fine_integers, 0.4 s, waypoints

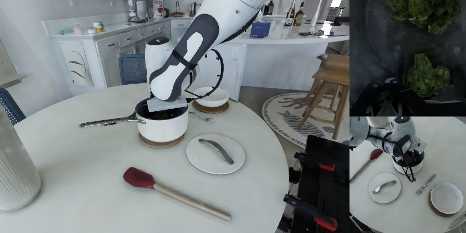R 722 -20 26, 18 -16 -97, 64 77 -1, 71. Camera 281 493 445, 50 -70 -51, -82 -57 -2
72163,-1960,2591,9886,27403,-1321,7073

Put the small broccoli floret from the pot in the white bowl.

72004,-1974,2416,9875,27417,-1331,3062
